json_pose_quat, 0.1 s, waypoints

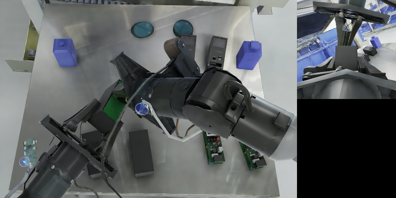R 232 60 207, 37 56 -74, 50 55 67, 0. L 200 94 180, 84 -55 0, -47 -71 -53, 40. Camera -4 20 712, 41 -1 -91, 1 -100 2
{"right": {"position": [0.232, 0.060, 0.207], "rotation": [0.085, 0.320, 0.876, 0.352], "gripper": 0.000}, "left": {"position": [0.200, 0.094, 0.180], "rotation": [0.008, 0.597, -0.381, 0.706], "gripper": 0.040}}

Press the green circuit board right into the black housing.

{"right": {"position": [0.232, 0.065, 0.201], "rotation": [0.087, 0.316, 0.874, 0.358]}, "left": {"position": [0.199, 0.093, 0.182], "rotation": [0.010, 0.594, -0.381, 0.709], "gripper": 0.000}}
